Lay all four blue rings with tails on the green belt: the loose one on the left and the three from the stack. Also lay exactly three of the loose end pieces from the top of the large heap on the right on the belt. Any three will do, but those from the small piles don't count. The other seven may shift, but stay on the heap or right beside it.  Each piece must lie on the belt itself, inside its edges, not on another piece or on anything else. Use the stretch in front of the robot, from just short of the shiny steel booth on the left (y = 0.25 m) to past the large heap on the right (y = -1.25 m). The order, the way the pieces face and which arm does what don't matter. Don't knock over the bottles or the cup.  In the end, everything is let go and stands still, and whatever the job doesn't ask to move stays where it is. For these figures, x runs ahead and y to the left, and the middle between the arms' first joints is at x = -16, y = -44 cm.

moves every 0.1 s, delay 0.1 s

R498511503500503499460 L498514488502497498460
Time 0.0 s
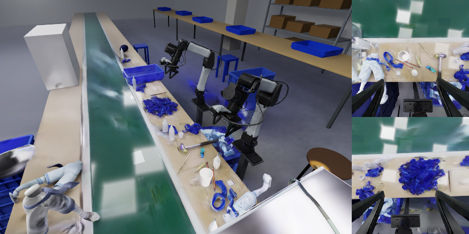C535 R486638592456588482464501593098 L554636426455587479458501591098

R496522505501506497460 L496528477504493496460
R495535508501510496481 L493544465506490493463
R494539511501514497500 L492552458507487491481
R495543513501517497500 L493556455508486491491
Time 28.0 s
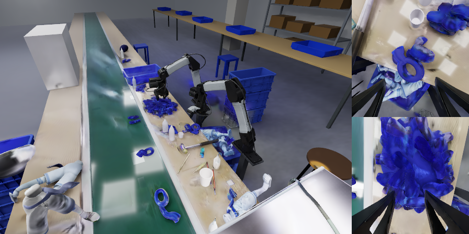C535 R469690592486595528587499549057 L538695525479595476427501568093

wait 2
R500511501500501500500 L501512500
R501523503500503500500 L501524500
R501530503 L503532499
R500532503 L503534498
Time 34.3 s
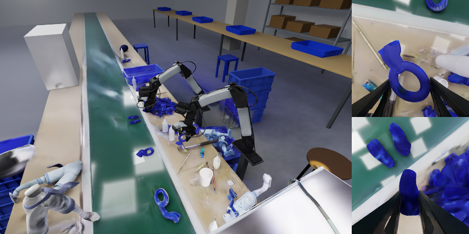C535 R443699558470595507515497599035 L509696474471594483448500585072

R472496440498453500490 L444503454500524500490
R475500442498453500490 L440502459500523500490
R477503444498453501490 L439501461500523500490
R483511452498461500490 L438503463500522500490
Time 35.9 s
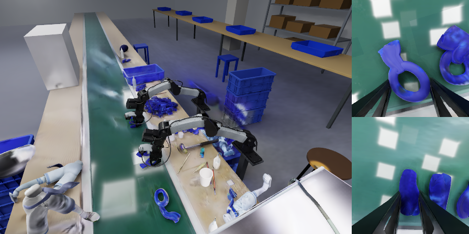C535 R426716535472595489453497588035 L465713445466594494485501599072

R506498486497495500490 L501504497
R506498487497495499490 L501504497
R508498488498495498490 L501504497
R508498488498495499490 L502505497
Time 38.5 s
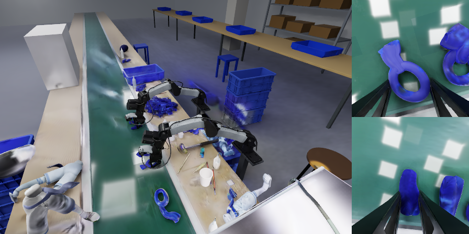C535 R428715531473595484448500586037 L465714444466594496485499599075

R500500500500500500520 L500499500499500500519
hold
hold
hold
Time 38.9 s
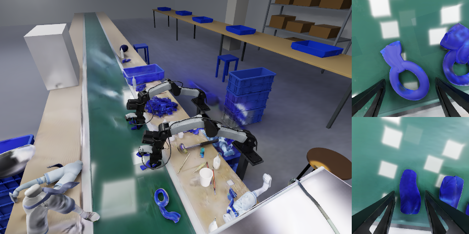C535 R428715531473595484448500586057 L465714444466594496485499599093

R502485501499500501500 L501486501
R503469502499500502500 L502471501500500502500
R507449503498500503500 L502452503499500505500
R508427503497500506500 L505437505499500506500
R511410503494500510500 L521431516499495505500
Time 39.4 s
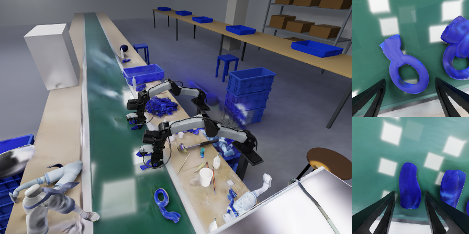C535 R431711533477596486448500586057 L469711445472596496485499599093

R518407505493500512500 L533434526499490506500
R521426507494500511500 L545452537499486505500
R522447508495501509500 L552470543499485504500
R517473506497501504500 L556484543500483503500
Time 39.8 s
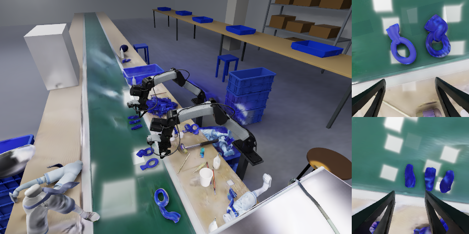C535 R434687535465591479448499586057 L483698455470595493478500597093

R512487503 L558489540500481502500
R507491500 L554487541500480503500
R506490500 L551485543499480505500
R506490500 L546485546499479506500
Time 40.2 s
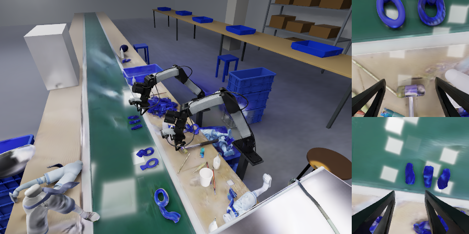C535 R436686536465591479448499586057 L503699470474596489464501593093

R506490500 L545487548499478506500
R505488499 L541489550500478506500
R503487498499500503500 L540491551500477505500
R501490498 L536491553500477505500
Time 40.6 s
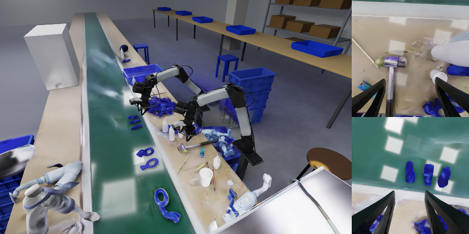C535 R437685536464591479449500586057 L517699489476596484451503587093

R501497499 L533491555500477506500
R500503500 L528491557501476506500
R500504501 L522492560501476507500
R499503501 L517495557501477507500
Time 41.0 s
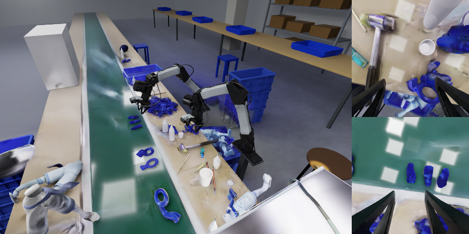C535 R437683536463591478449500586057 L530698509480596478438505578093

R500503501 L517498552501479506500
R500502500 L512497540502482506500
L508496532502485506500
L502495518501489506500
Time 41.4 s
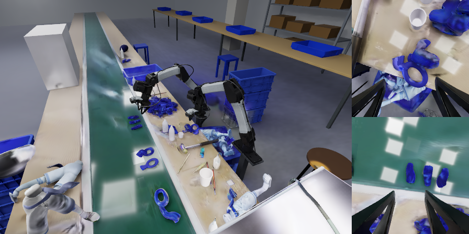C535 R437683536463591479449499586057 L537699524482595475427504568093

L499495510501493505500
L497495504501495504500
L497495502500497504500
L497495502500498503500
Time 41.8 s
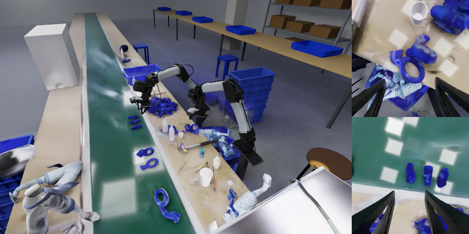C535 R437683536463591479449499586057 L537699526482595475423502564093

L497495502500499503500
L497495503
L499497502
L500498501
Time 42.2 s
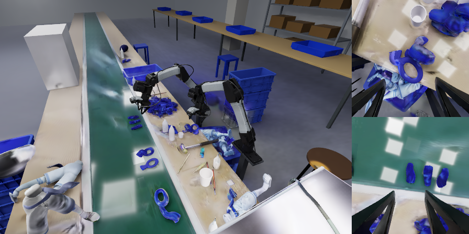C535 R437683536463591479449499586057 L536697527480595475423500563093

hold
hold
hold
L500512500
L501524501
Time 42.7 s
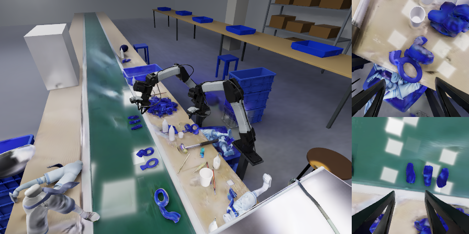C535 R437683536463591479449499586057 L536697527479595475423500563093

L503535499
L507542494497500497500
L507538493497500497500
L506531493497500497500
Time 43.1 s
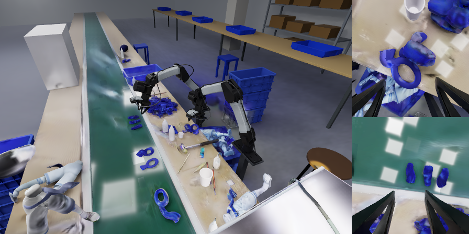C535 R437683536463591479449499586057 L535707528478595476423498564093

L506522494497500498500
L506518494498500498500
L506514494498500498500
L505512494498500498500
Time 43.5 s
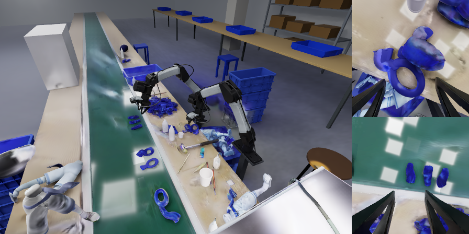C535 R437683536463591479449499586057 L536711528478595476423498564093

L505511494498500498500
L505511494498500498500
L505510494498500498500
L505510494498500498500
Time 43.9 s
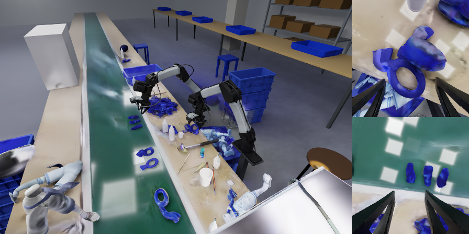C535 R437683536463591479449499586057 L536711528478595476423498564093

L504508496
L502505498
L501502499
hold
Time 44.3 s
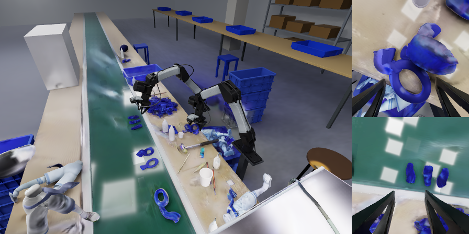C535 R437683536463591479449499586057 L537713527480595474423501564093

hold
hold
hold
L500499500500500500460
L500499500500500500460
